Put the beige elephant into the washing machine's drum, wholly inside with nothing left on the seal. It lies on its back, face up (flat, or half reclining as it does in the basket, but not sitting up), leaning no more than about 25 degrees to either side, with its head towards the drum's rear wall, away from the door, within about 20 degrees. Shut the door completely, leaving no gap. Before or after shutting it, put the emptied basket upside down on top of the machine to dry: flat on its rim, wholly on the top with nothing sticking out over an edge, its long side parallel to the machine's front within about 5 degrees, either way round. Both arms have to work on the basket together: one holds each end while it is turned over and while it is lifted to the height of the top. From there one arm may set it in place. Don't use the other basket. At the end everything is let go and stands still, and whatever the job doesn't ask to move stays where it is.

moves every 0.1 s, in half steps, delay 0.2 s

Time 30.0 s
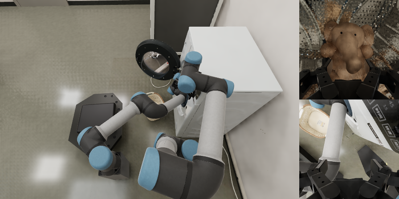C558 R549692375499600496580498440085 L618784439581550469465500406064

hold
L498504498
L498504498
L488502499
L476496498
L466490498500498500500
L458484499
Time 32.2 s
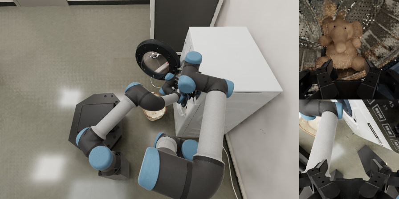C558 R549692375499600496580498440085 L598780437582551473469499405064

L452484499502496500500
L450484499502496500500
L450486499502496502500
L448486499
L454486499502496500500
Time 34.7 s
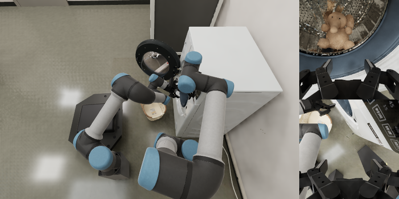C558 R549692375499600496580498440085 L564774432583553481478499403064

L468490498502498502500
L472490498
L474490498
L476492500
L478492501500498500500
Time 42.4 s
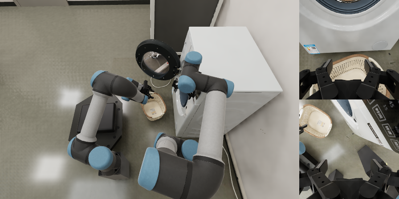C558 R549692375499600496580498440085 L516789442577563495492501400064

L731398435495522484500
L695410437495518486500
L644432449497514490500
L595454464499510492500
L553472480500506496500
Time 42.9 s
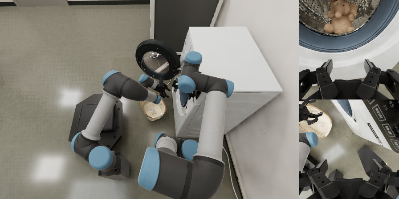C558 R549692375499600496580498440085 L549775434581556485482499402064

L527484490
L514490497
L508494499
L504496500
hold
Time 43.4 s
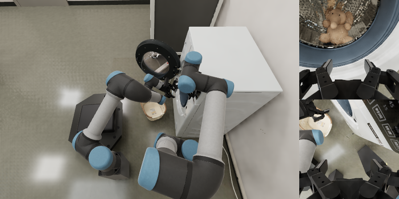C558 R549692375499600496580498440085 L555772432582555483480500402064

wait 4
L510504501
L522506503
L532508504498502498500
L540512505
L544516505
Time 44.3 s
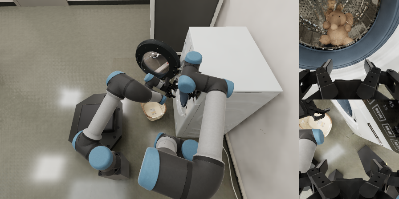C558 R549692375499600496580498440085 L557771432582554483479500402064

L546518503498504498500
L548520503
L542520503
L542520503
L542520503498504500500
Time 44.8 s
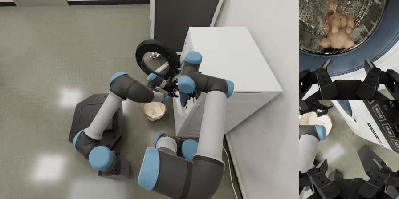C558 R549692375499600496580498440085 L564772433583553481478500402064

L544520503
L544520503498504500500
L546520503
L546520503498504500500
L548520503498506500500
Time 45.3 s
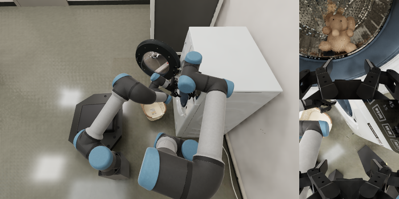C558 R549692375499600496580498440085 L570773434583553480476500403064

L542520503
L542520503
L542520503498504500500
L544520503
L544520503498504500500
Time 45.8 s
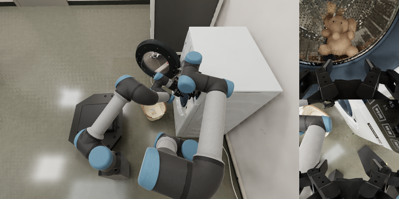C558 R549692375499600496580498440085 L577774435582552478474500403064

L546520505498506500500
L546522505
L548522505498506500500
L540520503
L540520501
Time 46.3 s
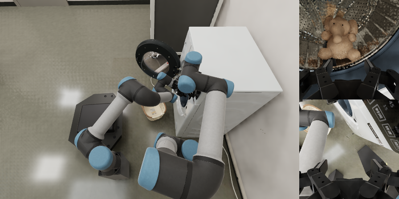C558 R549692375499600496580498440085 L584775436582552476472500404064

L542520501498504500500
L544522501498506500500
L546522501
L546522501
L546522501500506500500
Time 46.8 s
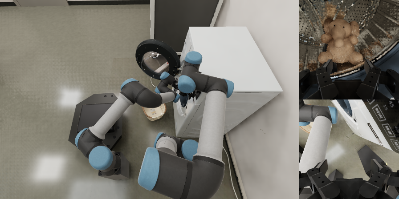C558 R549692375499600496580498440085 L591776437582551474469500405064

L546522501
L540522501
L540522501498504500500
L542522499498504500500
L544524499
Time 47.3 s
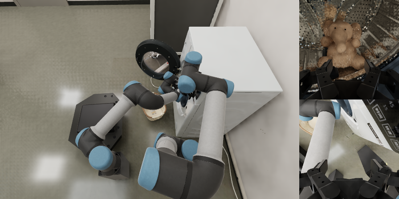C558 R549692375499600496580498440085 L597778438581551472467501406064

L544524497498506500500
L546524497
L546524497498506500500
L544524497
L540524497
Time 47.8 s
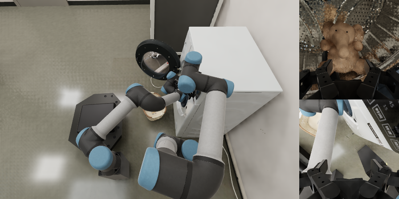C558 R549692375499600496580498440085 L604779438581550470465500406064

L536524496498504500500
L534524494
L530524494
L528524494498504502500
L526524494
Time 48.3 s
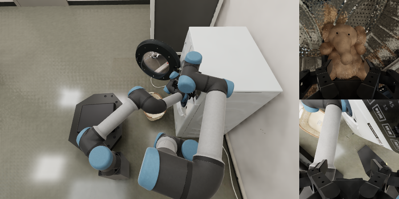C558 R549692375499600496580498440085 L610781438581549468463500407064

L524522494
L522522493
L518520493500502500500
L516520495
L514520495
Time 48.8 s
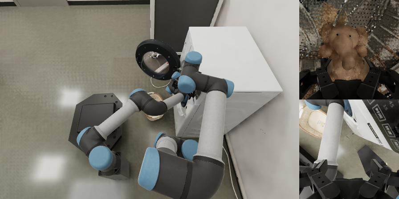C558 R549692375499600496580498440085 L614782438580550467462500408064

L512520495
L512520495
L510520495
L510518497498502502500
L508518497
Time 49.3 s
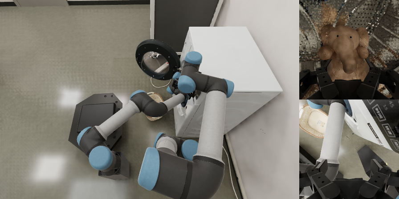C558 R549692375499600496580498440085 L617782438580549467461501408064

L508518497
L506518496
L506518494
L506518494
L506518494
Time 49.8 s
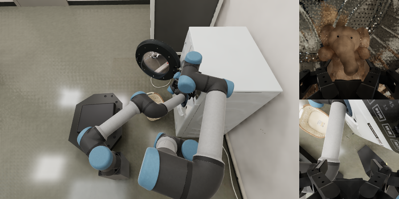C558 R549692375499600496580498440085 L618783438580549466461500408064

L506518494
L506518496
L506518496
L506518496
L504516496
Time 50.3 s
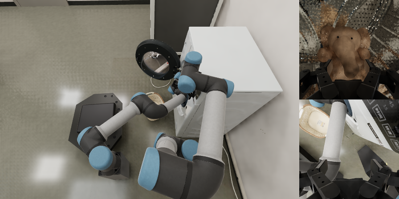C558 R549692375499600496580498440085 L619783437580549466460500408064

L502516496
L500516496
L500516496
L498516498
L498514498
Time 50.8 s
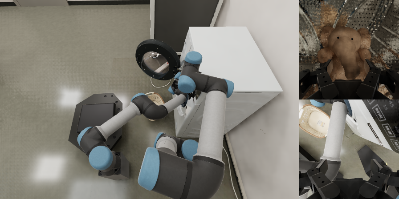C558 R549692375499600496580498440085 L620783437580549465460500408064

L498512498
L500508498
L500504500
hold
hold
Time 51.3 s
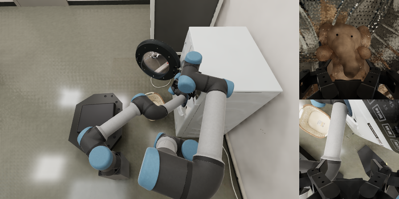C558 R549692375499600496580498440085 L620786437580550465460499408064

L500496500
L500496500
L500496500
L500496500
L500494502
L500492502
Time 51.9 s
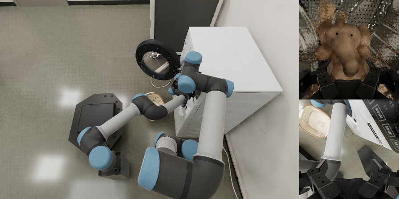C558 R549692375499600496580498440085 L620786437580550465460499408064

L502492502
L500494502
L500496502
hold
hold
hold
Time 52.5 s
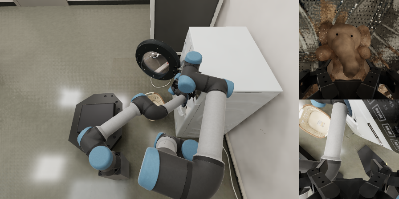C558 R549692375499600496580498440085 L620786437580550465460499408064

hold
L500500500500502500460
L500500500500502500460
L500502500500502500460
L498506500
L498510500500500500460
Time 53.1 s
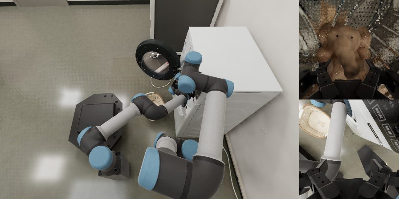C558 R549692375499600496580498440085 L620784437580549465460500408050

L498510500500500500464
L498508498500500500466
L498506498500500500466
L498506498500500500467
L498506498
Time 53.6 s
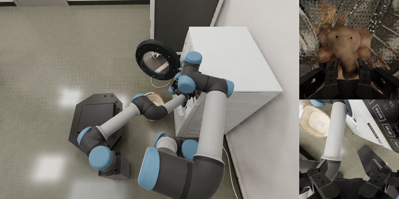C558 R549692375499600496580498440085 L620785437580549465459500409033

L500504500
hold
hold
L494498506493492508490
L489490509489486513490
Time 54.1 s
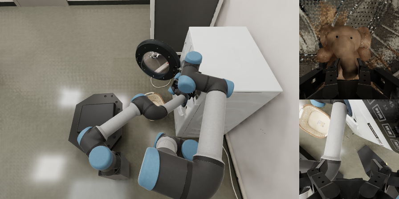C558 R549692375499600496580498440085 L620785437580549465459501409033

L487490511487484515490
L487492511487484513490
L489492511489486511490
L491492511491488509490
L493492512493490508490
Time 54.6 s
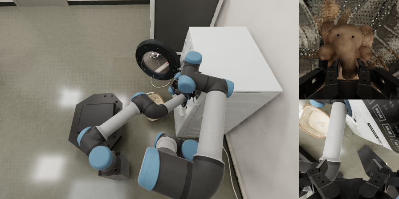C558 R549692375499600496580498440085 L619785438579552467465493406032

L495492510493492508490
L495492510495492508490
L493492510495492508490
L493492512493490508490
L493492512493490508490
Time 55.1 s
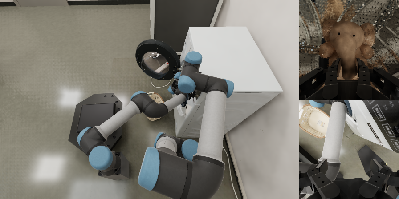C558 R549692375499600496580498440085 L618785439578554469470489405031

L493492512493490508490
L493492512493490508490
L495494510496492506490
L495494508498494504490
L498494506
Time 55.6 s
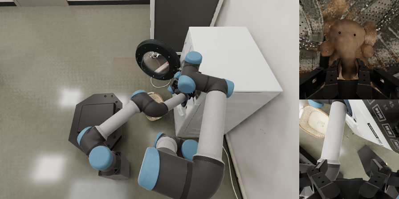C558 R549692375499600496580498440085 L617784440578555470474485405031

L498494506
L498494506
L498494504
L498494504
L498494504
L498494504
L498494504
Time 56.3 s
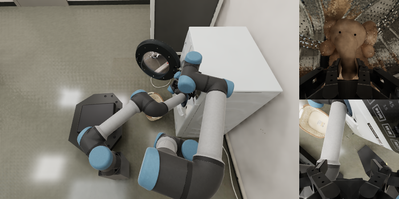C558 R549692375499600496580498440085 L617784440578556471476484404030

L500494504
L500494506
L500494506
L500494504
L500494504
L500496504
L500494504
L496484506498496498490
L491472509496494496490
L489464509494492496490
L489468509496490496490
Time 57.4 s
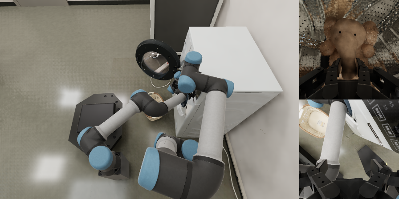C558 R549692375499600496580498440085 L616784441578556472477483404030

L489474507496492498490
L489482507498492500490
L491486507498492500490
L492490505498494500490
L494490506498494500490
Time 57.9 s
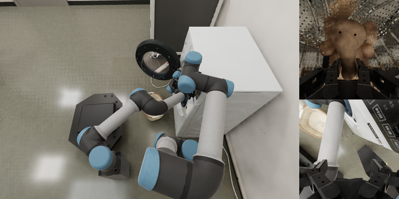C558 R549692375499600496580498440085 L614781442579555474482481403030

L494490504
L494490504498496500490
L496490504500496500490
L496492504500496500490
L498492502
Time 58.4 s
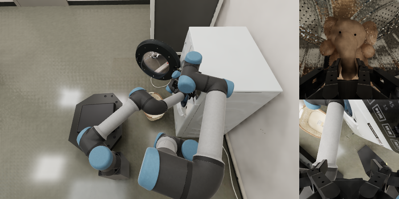C558 R549692375499600496580498440085 L613781443580555476485480403030

L500494500
L500494500
L502496498502500500490
L502498498
L502498498502500502490
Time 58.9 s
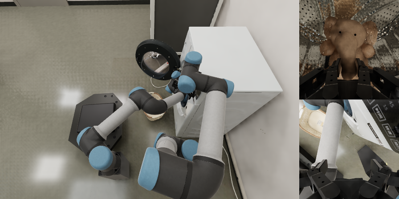C558 R549692375499600496580498440085 L612782444580556477487479403030

L504500498
L504500496
L504500496
L504498496
L504498494
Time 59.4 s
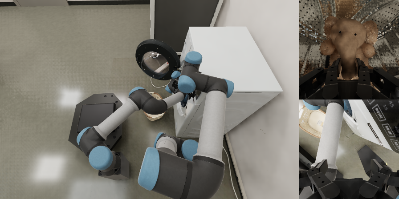C558 R549692375499600496580498440085 L612782444579557478488480403030

L506498494
L506498494
L504498494
L504498496
L504498496
L502498498
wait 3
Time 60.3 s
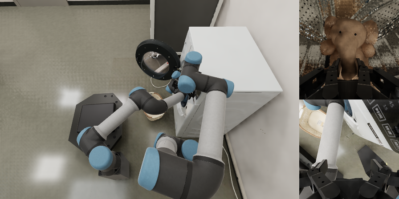C558 R549692375499600496580498440085 L612782444579557478487480403030

L500498500500500502534
L500498500500500502534
L500498500500500502534
L500498500500500500534
L500500500500500500526
L500502500500500500512
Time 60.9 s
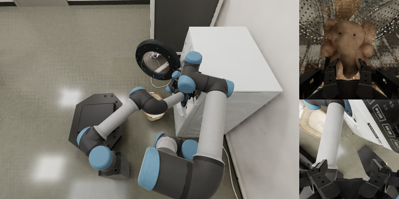C558 R549692375499600496580498440085 L613782444579557478487480403052

hold
hold
hold
hold
hold
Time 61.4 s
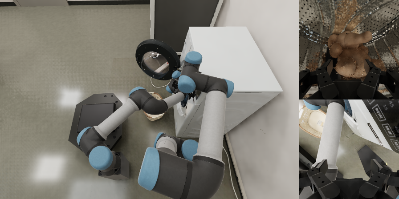C558 R549692375499600496580498440085 L613782444579557478487480403064

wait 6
L488500499
L476496498500500498500
L464494496
L456486497502500494500
L452482499502500494500
L450480499503500492500
L450478499503500492500
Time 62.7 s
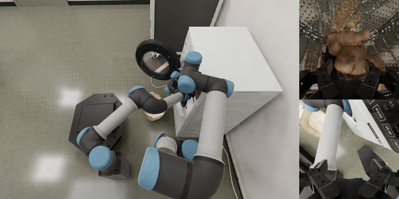C558 R549692375499600496580498440085 L609782443579557478487480403064

L450480499502500494500
L448480499502500494500
L448480499502500494500
L448480499504500494500
L448480499504500496500
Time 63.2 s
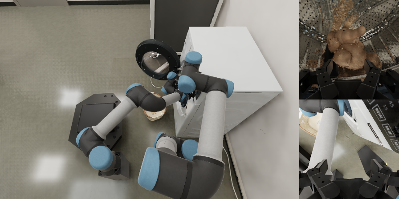C558 R549692375499600496580498440085 L602780442581554478486482403064

L448482497504502496500
L448482497
L448482497504502496500
L448482497
L448482497504500496500
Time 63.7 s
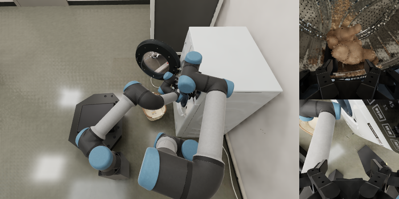C558 R549692375499600496580498440085 L595779441582553478485484403064

L448484497506500496500
L446484494506500496500
L446484494506500496500
L448484495
L448484495
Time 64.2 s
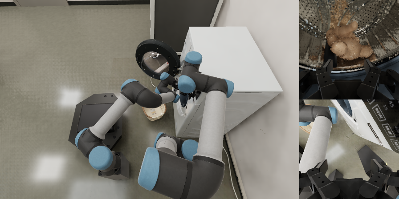C558 R549692375499600496580498440085 L587778440582553479484487402064

L448484495506500498500
L448484493
L448484493506500498500
L448484493506502498500
L446484492506502498500
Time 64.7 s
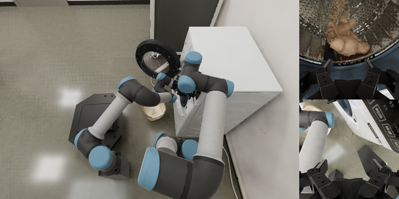C558 R549692375499600496580498440085 L580777438583553480484489402064

L448484493506502498500
L448484493506500498500
L449484491
L449484491506500498500
L449484491
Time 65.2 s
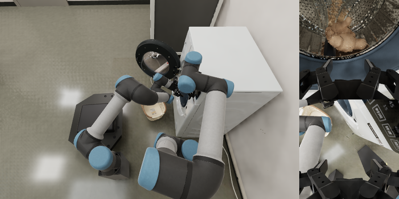C558 R549692375499600496580498440085 L573776436583553481483492402064

L449484491506502498500
L449484491506502498500
L450484493
L458486493
L462486495504500500500
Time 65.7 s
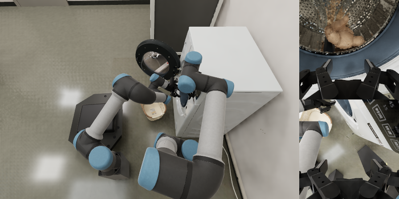C558 R549692375499600496580498440085 L566775435583553482482495402064

L466486496
L466486496
L468486496504500500500
L470486496
L472488498
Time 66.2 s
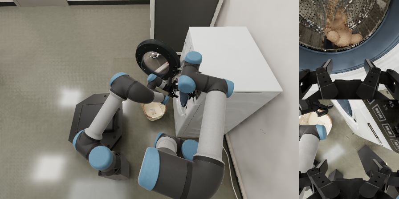C558 R549692375499600496580498440085 L561774433583554482481496402064

L474488498504500500500
L476488498
L478488499
L478490499
L480490501
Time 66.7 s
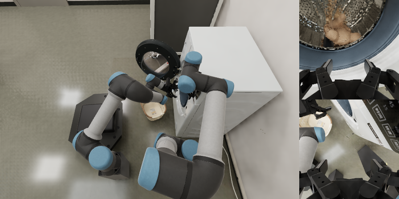C558 R549692375499600496580498440085 L558773433582554482481497402064

L482490501
L484490501504500500500
L484490501
L486490499
L486490501
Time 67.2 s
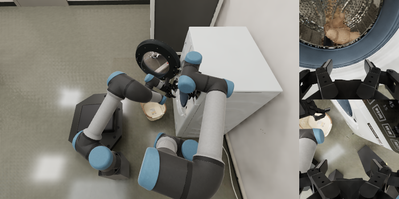C558 R549692375499600496580498440085 L556773432582554483481498402064

L486490501
L488492501
L488492501
L488492501
L488490501
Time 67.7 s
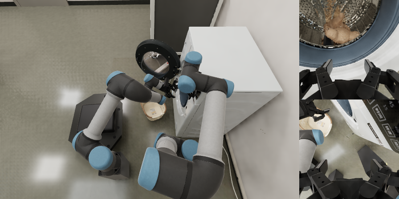C558 R549692375499600496580498440085 L555772432582555483481499402064

L486490501
L486490501
L488490499
L490492501
L492492501
